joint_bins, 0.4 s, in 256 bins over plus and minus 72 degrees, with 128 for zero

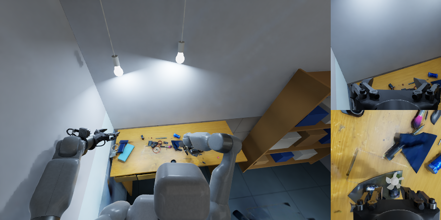R joints 69 77 -133 98 54 -18 -25, 573 -198 86, 36 -12 -93, 87 41 28, 40. L joints 34 74 -6 -115 -136 27 33, 415 334 517, 78 -23 -59, -26 -97 3, 89. Camera -84 11 1212, 70 0 -71, 2 -100 1

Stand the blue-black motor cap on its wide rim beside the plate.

122 129 126 114 114 140 117 111 128 128 128 128 128 128 128 255
